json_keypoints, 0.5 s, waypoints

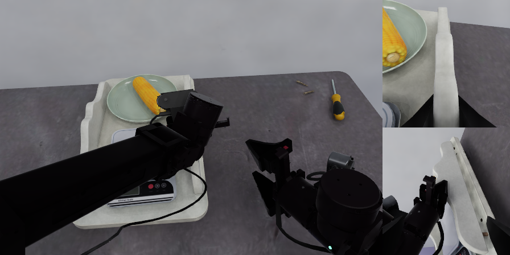R 336 -121 200, 87 42 -26, -16 -27 -95, 88. L 498 -11 145, 84 -6 -54, 1 -99 14, 18. Camera 67 12 605, 66 -4 -75, -6 -100 0
{"right": {"points": [231.5, -171.8, 231.3, 344.2, -107.0, 251.0, 327.3, -136.0, 148.6]}, "left": {"points": [397.0, -3.4, 208.9, 498.3, -30.1, 147.3, 497.8, 7.9, 142.0]}}

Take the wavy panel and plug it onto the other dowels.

{"right": {"points": [231.4, -171.7, 231.3, 344.2, -106.9, 250.9, 327.1, -135.9, 148.5]}, "left": {"points": [395.1, -20.4, 209.2, 495.5, -30.3, 143.5, 495.4, -10.3, 143.4]}}
